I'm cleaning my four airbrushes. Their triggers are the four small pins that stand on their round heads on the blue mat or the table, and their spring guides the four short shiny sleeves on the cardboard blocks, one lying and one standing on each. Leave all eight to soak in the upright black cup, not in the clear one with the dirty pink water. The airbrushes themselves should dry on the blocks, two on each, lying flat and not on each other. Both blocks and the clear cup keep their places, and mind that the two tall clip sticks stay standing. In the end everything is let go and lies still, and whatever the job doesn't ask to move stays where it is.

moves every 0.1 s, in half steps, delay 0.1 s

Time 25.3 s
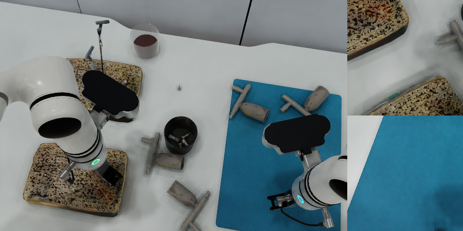C564 R550689296498599510599500517002e589584257 L466685308503600504581500441017e421574291

hold
L500498500
hold
L500500500500500500496
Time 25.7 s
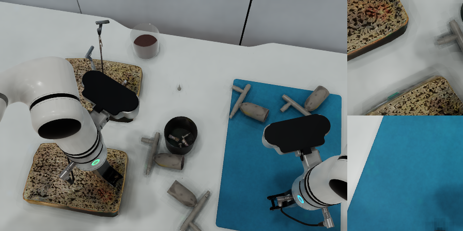C564 R550689296498599510599500517002e589584257 L466685307503600504581500441017e421574291

L498502502
L500502502500500500484
L500504502500500500486
L502502500500500500494
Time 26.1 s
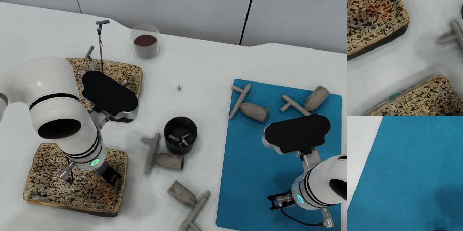C564 R550689296498599510599500517002e589584257 L466685307502600504581500441007e421574291

L502502500500500500494
L502502500500500500494
hold
L511486505
L519472508500498498494
L549446525500494498494
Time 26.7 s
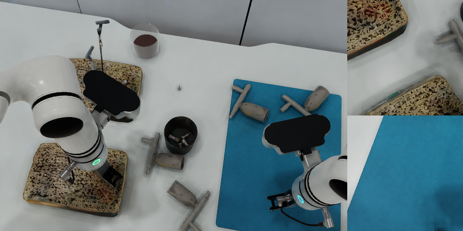C564 R550689296498599510599500517002e589584257 L467684308502600504581500441006e423573292

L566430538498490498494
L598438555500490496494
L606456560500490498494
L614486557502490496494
